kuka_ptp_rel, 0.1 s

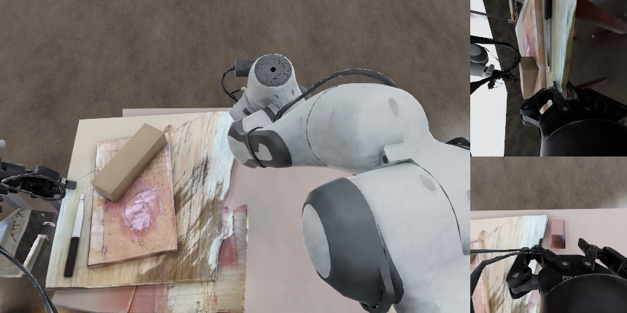R joints 11 38 0 -100 -17 162 -151, 751 -103 96, 42 -1 -91, -3 -100 0, 87. L joints 27 60 10 -77 -56 89 58, 590 410 11, 5 -87 -50, -3 49 -87, 30. Camera 119 -25 853, 56 -1 -83, -1 -100 0

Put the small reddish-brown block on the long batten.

R: PTP_REL {A1 0.23, A2 1.67, A3 -0.39, A4 1.08, A5 -0.06, A6 0.66, A7 0.33}
L: GRIP(0.0)
